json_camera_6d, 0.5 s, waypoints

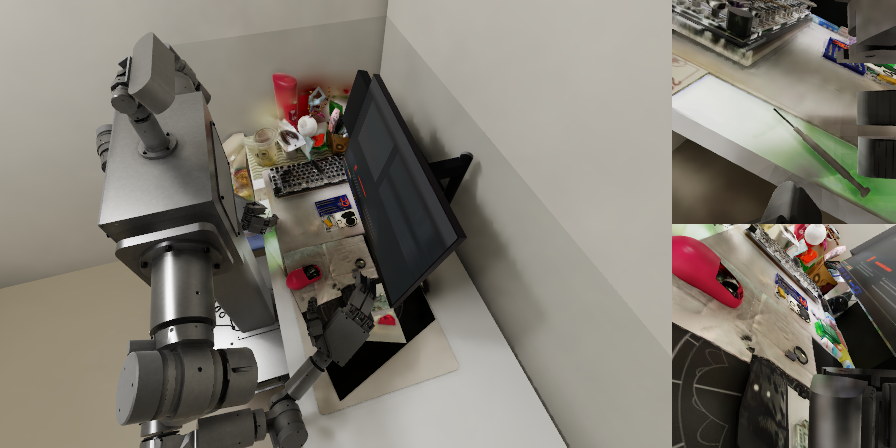R 2 196 874, -23 -45 86, -95 29 -10, 110, tips -62 -34 151, -96 -159 147, -71 -178 144, -6 -90 64. L -264 -7 1176, 41 17 90, 91 0 -42, 37, tips -57 85 126, -62 129 122, -39 153 127, -11 105 32. Camera 973, 0 -57 -82
{"right": {"position": [0.002, 0.196, 0.874], "rotation": [0.209, 0.845, 0.491, -0.950, 0.295, -0.102], "gripper": 0.110, "thumb": [-0.062, -0.034, 0.151], "index": [-0.096, -0.159, 0.147], "middle": [-0.071, -0.178, 0.144], "ring": [-0.006, -0.090, 0.064]}, "left": {"position": [-0.264, -0.007, 1.176], "rotation": [0.068, -0.986, 0.151, 0.909, -0.001, -0.416], "gripper": 0.037, "thumb": [-0.057, 0.085, 0.126], "index": [-0.062, 0.129, 0.122], "middle": [-0.039, 0.153, 0.127], "ring": [-0.011, 0.105, 0.032]}}

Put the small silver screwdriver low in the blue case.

{"right": {"position": [0.002, 0.197, 0.874], "rotation": [0.209, 0.846, 0.491, -0.950, 0.294, -0.103], "gripper": 0.112, "thumb": [-0.062, -0.035, 0.151], "index": [-0.095, -0.159, 0.147], "middle": [-0.071, -0.178, 0.144], "ring": [-0.006, -0.090, 0.064]}, "left": {"position": [-0.263, -0.004, 1.178], "rotation": [0.031, -0.992, 0.119, 0.901, -0.024, -0.434], "gripper": 0.040, "thumb": [-0.057, 0.086, 0.125], "index": [-0.062, 0.128, 0.121], "middle": [-0.038, 0.152, 0.127], "ring": [-0.011, 0.105, 0.032]}}
